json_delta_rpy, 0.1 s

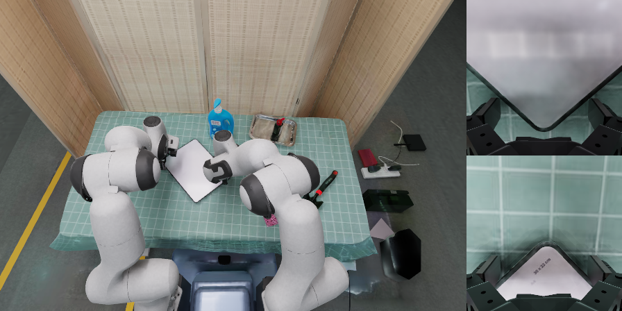R 527 8 13, -2 -4 -100, -100 0 2, 85. L 586 318 30, 2 3 -100, -100 3 -2, 85. Camera -86 -21 1189, 53 0 -85, 3 -100 2

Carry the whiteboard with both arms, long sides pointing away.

{"right": {"position": {"x": -10.1, "y": 7.4, "z": 0.3}, "rotation": {"roll": 0.2, "pitch": 0.0, "yaw": -2.2}}, "left": {"position": {"x": 0.4, "y": 4.1, "z": 0.0}, "rotation": {"roll": 0.0, "pitch": -0.2, "yaw": -2.3}}}
